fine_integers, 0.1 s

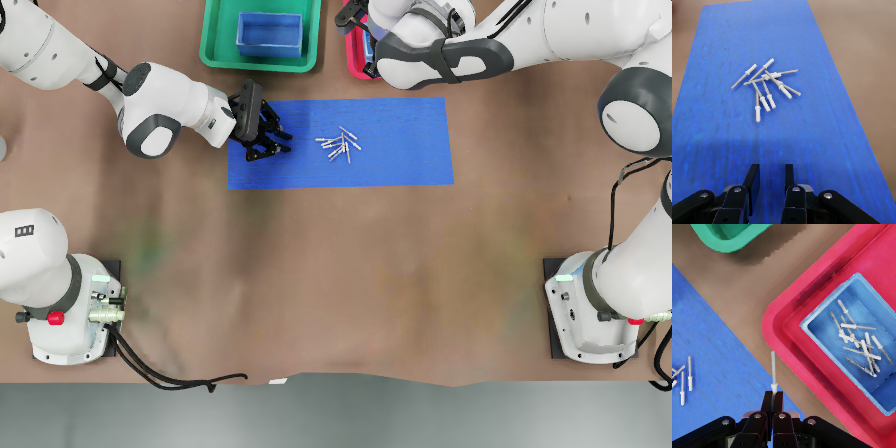R 440 -108 106, 1 1 -100, 79 -61 0, 4. L 313 104 17, -7 -69 -72, -99 11 0, 24. Camera -158 -23 1257, 23 1 -97, 0 -100 -1
43994,-10800,10645,-28129,-13853,-203,422,31337,10391,1722,16621,-18482,6753,2404

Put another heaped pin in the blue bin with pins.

47771,-11512,10722,-27905,-14509,35,23,31417,10449,1523,16679,-18452,6686,2432
